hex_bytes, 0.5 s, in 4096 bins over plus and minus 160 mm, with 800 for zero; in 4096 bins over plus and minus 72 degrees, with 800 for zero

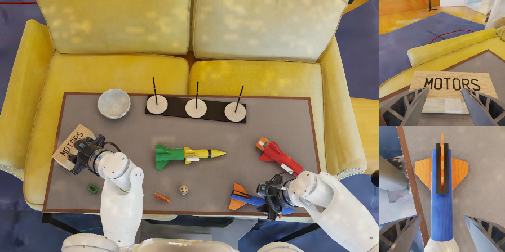R 267 1188 256, -31 94 11, 27 -2 96, 53. L -363 1115 414, -69 55 46, 54 -1 84, 40. Camera 1459, 2 91 41, 100 -2 0

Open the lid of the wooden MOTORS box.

8008008008008008005B76838577F780F7F17F8827
